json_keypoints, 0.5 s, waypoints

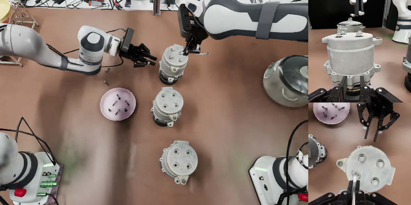R 468 -118 250, -2 24 -97, 100 7 0, 7. L 503 20 130, -20 -93 -30, -98 20 2, 27. Camera -2 20 838, 37 -1 -93, 2 -100 2
{"right": {"points": [470.3, -146.6, 366.5, 454.5, -119.2, 249.9, 481.7, -117.2, 249.9]}, "left": {"points": [526.9, 131.6, 166.4, 480.3, 24.2, 130.8, 526.6, 14.9, 129.8]}}

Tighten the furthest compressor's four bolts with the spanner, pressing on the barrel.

{"right": {"points": [480.7, -116.9, 364.5, 467.1, -96.8, 246.5, 487.0, -95.6, 246.1]}, "left": {"points": [530.8, 114.6, 171.8, 485.6, 5.3, 140.8, 532.0, -3.6, 140.5]}}
